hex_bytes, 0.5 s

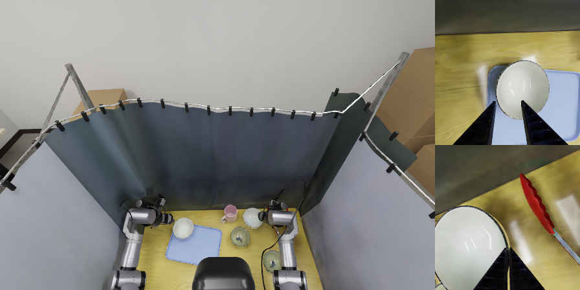R 242 1244 568, -13 89 44, 92 28 -28, 5. L -303 1182 541, 29 89 36, 96 -28 -9, 35. Camera 1333, -2 72 70, 100 3 0

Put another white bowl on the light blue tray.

84178F73F8098007F5FFF800800800800800800A61
